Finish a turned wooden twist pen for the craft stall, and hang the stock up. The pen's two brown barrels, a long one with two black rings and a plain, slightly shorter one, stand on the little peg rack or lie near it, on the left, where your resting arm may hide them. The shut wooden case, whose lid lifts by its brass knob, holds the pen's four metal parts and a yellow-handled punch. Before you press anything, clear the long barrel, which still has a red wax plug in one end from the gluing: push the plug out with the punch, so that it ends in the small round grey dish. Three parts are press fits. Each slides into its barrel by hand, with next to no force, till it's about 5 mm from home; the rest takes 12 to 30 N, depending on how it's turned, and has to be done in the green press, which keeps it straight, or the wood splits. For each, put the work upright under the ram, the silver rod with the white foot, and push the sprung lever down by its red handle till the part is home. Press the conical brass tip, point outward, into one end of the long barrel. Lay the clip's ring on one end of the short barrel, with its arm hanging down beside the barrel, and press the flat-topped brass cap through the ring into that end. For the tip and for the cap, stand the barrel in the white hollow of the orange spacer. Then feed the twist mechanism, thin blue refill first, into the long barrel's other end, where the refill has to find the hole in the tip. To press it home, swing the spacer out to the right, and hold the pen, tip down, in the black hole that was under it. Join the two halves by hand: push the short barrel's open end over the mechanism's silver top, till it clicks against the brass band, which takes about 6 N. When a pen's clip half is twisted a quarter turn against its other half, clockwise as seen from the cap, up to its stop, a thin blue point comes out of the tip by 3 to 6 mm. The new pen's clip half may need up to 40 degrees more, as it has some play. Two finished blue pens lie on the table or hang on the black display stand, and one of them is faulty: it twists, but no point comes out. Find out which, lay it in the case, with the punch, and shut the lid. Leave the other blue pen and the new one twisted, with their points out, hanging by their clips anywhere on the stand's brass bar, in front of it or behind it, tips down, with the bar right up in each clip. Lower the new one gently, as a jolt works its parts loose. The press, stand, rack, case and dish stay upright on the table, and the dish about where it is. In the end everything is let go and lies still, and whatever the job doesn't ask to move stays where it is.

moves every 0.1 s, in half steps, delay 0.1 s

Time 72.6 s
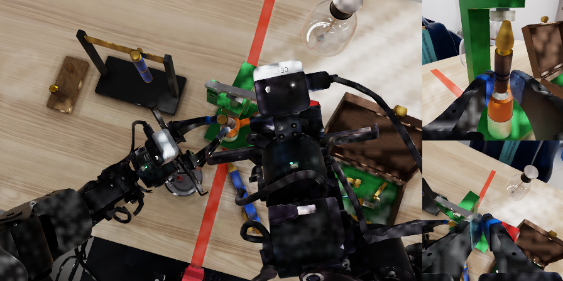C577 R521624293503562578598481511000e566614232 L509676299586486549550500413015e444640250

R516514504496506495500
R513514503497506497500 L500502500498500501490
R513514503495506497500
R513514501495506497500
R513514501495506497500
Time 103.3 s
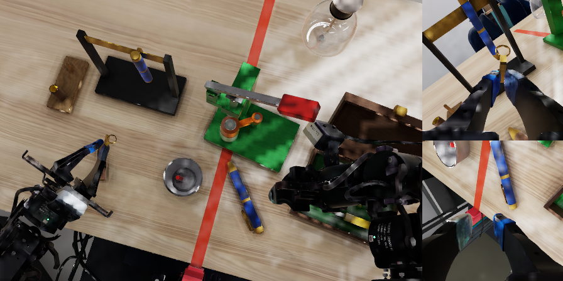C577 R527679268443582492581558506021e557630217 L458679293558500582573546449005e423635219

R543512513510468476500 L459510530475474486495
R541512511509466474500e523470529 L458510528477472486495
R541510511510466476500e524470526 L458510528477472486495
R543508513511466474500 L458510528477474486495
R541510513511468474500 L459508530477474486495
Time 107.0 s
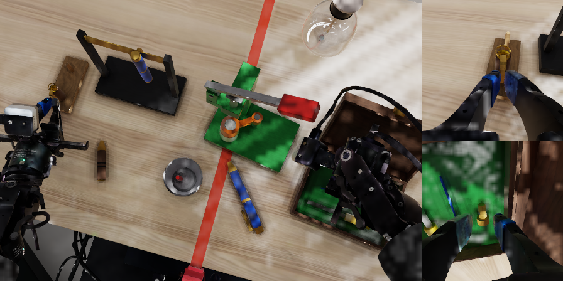C577 R562699279524597505542485589021e562620230 L432692315510535593599501489005e428639225

R497518497
R497516497
R500508500
R498504499
R498504499501502502479
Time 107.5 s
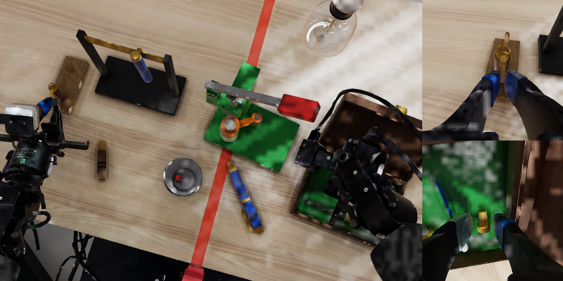C577 R562702278524597504542486589021e560622230 L432692315510535593599501489005e429639225

R498504499501502502479
R499502498500500500491
R499502498500500500492
R500502500500500500492
R499502498500500500492
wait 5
L499502498
L499504498
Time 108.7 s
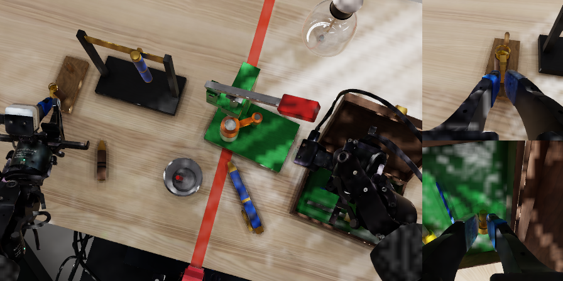C577 R562702278523597505543486589008e560622230 L432692315510535593599501489005e429639225

L500506500
hold
hold
hold
hold
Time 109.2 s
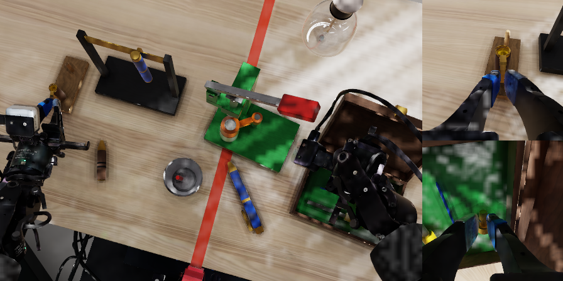C577 R562702278523597505543486589008e560622230 L432693315510535593599500489005e429639225

hold
R500480500 L500500500500498500514
R500458500 L500500500500498500506
R501442504501504504492
R500438506501506504492
R490452509501518510492 L498500501500500500506
R476468509500528516492 L498500499500500500506
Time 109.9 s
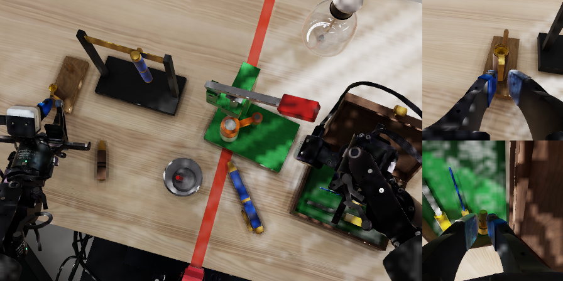C577 R561693277521598501547489587008e563620228 L433693315510535593599500489012e429639225

R473480508499534519492 L496496485
R472484510497534519492 L493494469
R468486511497534519492e500490515 L493496454
R470486511497534519492e503488512 L494496450
R479486508498528515492 L524492454504510505500
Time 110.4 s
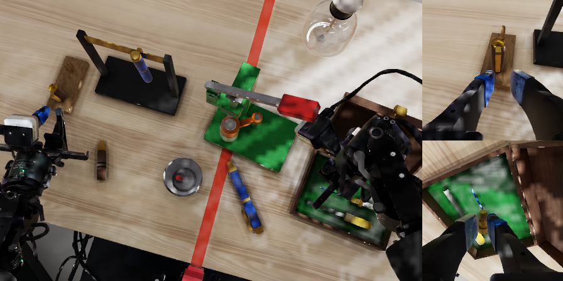C577 R553690278502600495572502569008e563620229 L433692309511535593599500488016e428638221

R481490505498526515492 L551490459507520509500
R481492505499522513492 L555492466506520507500
R481492505497522513492 L560490469506520507500
R476492503496526516492 L566488469507524509500
R480492503497522513492 L563490472506522507500
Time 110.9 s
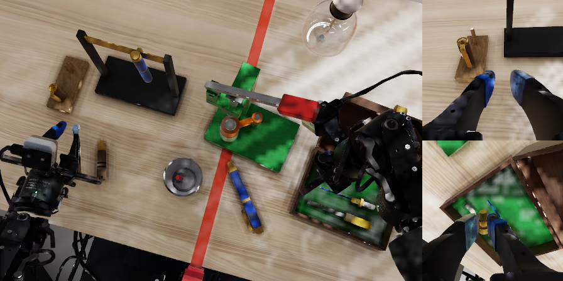C577 R548688279489599494585513552008e563619230 L444689302522530593596508474016e427636214

R480492503497522513492e504492501 L558490471508520506506
R478492502496526516492e504492501 L564488470508522508506
R487492504497520511492 L561488473506522507500
R489492505499522511492 L561488473506522507500
R483490505497526513492 L565486471508524508500
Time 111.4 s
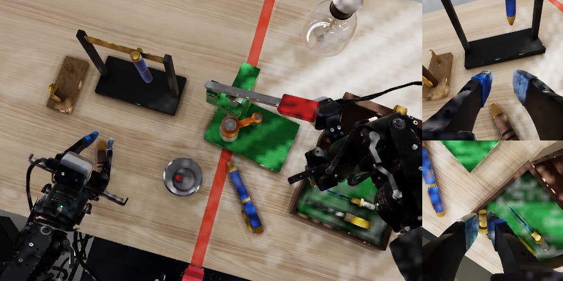C577 R541687279475597494591526532008e563619230 L460685295539526588588519456021e427635212

R484492502497522513492 L559488473506520507500
R482492503497522513492 L559486473506520507500
R481492505498526515492 L565486471508524508500
R483492505498522515492 L561488473508522506500
R483492505497522513492 L559488475506520507505
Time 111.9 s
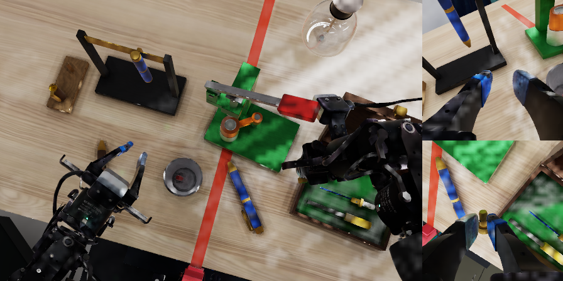C577 R536685280462593498592538511008e562621228 L475682289554523581576528441021e427635211

R481492505498524515492 L565486473508522508505
R483492505499520513492e487522483 L561486474508522506500
R485494504497522513492e484526482 L560484477508520506500
R474492505497526519492 L564482478508522508500
R474492503499522517492 L561482479508522506500
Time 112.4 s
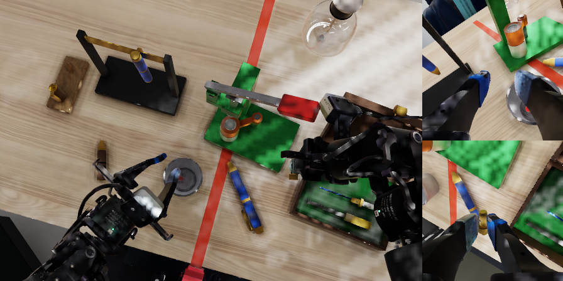C577 R533684281454589504588546493008e560624225 L489680283565524572563537431026e427635212

R479494506498522515492 L563484480507522504500
R477492508498524515492e479524485 L569484479508522506500
R481492507497520513492e475528484 L563484480508520506500
R471492508497524519492 L550492501504512501500
R470492511498530521492 L545506519
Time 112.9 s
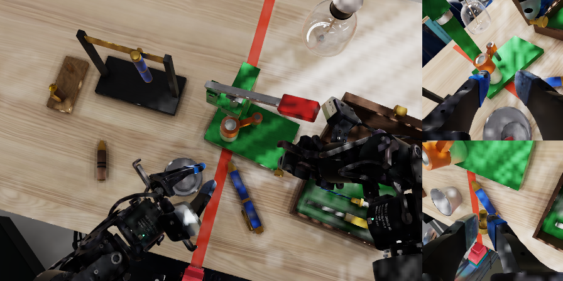C577 R528684282445583512579556474008e557629222 L503676278575523562548545425026e429637214

R470492511496534522492 L530506519
R472490510496534522492e462532475 L515500508
R472490510496534524492e451536474
R466490512497534526492 L501504498
R479494506498520515492 L501504498
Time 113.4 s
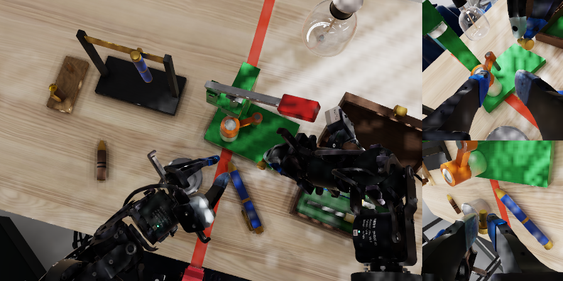C577 R522682285437573526557566451008e549635217 L508677281576522561548545425026e433639217

R483492505499518513492 L501502498
R484490509499522513492e457520487
R479492508500520515492e449522487
R483492507501512512492
R489492505501512510492
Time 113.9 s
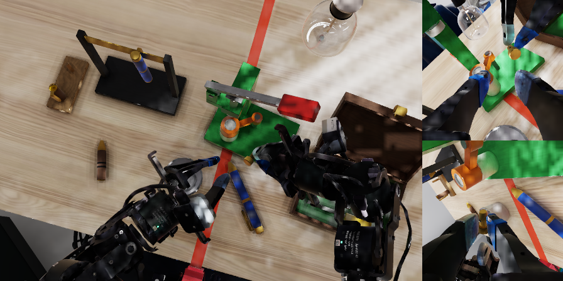C577 R517682286434566536539571441008e541639213 L508677281576523561547545424026e433639217

R490492509499516511492
R486492508499520513492
R488492508499516511492e460510492
R493494504500508506492e470508498
R495492505504504505492
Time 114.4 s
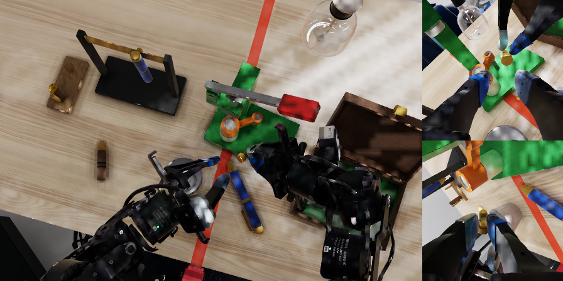C577 R515682287435563542528572436008e536641212 L508677281576523561547545424026e433639217

R499492504
R501492502
R501492504
R501494504
R501496504
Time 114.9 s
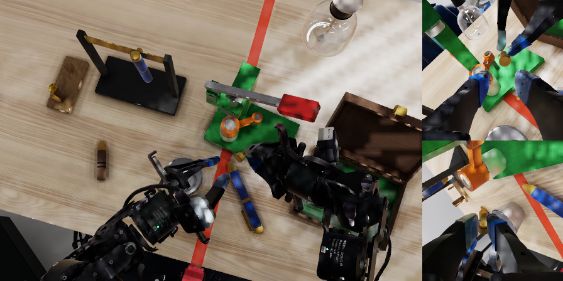C577 R515681287435562543526572436008e534641212 L508677281576523561547545424026e433639217

R501496502
hold
hold
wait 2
L510504506
L519508509
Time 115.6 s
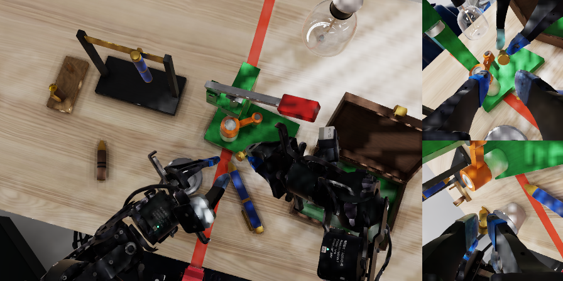C577 R515681287435562544526573436008e534641212 L508677281576523561547545424026e433639217

L522508512500502500500
L518506512
L508502508
L508502508
L508504508
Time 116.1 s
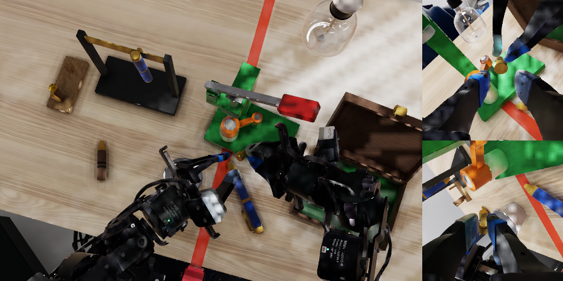C577 R515681287435562544526573436008e534641212 L512678283577523560547545424026e436641220

L513504511
L513504511
L508502508
L503502503
hold
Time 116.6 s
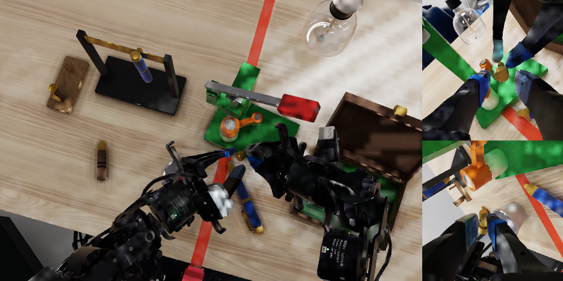C577 R515681287435562544526573436008e534641212 L514679285577522560547545424026e439642221

L500502500499500502474
L500500500499500502474
L499502498500500500485
L499502498500500500486
L500500500500500500486e493500506
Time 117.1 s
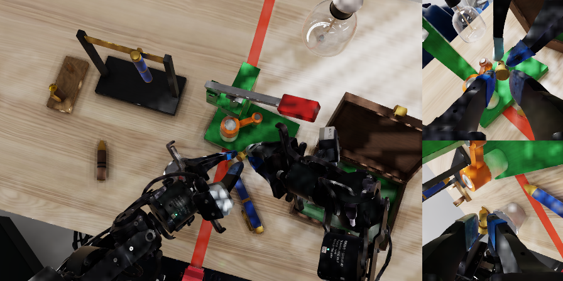C577 R515681287435562544526573436008e534641212 L514679285576523560547545424014e439642221

hold
hold
hold
hold
R498500501500500500514
R498500501500500500512
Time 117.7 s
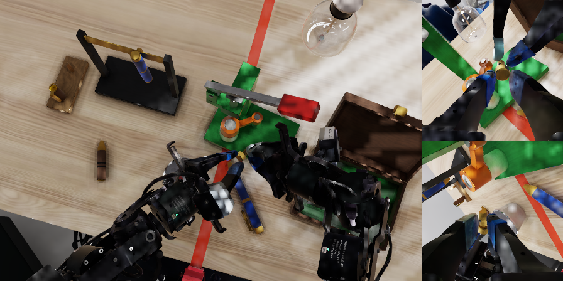C577 R515681287435562544526573436010e534641211 L514679285576523560547545424014e438642222

R500500500500500500509
L497498505
L497498505
L497500503
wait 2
R519482486
R538464473
R532446466507494494495 L476500511492490500490
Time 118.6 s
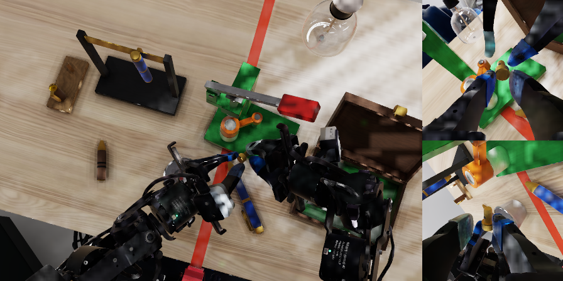C577 R517677285433560544526574437019e536641210 L514679284577524560546545423014e437641222

R519440464511488487495 L452498520485482500490
R503442466513486488500 L443498520485482500490
R502444468515486487493 L442500516484482500490
R497440466515484487493 L441500519482480501490
R497442468515484487500 L445498518485480500490
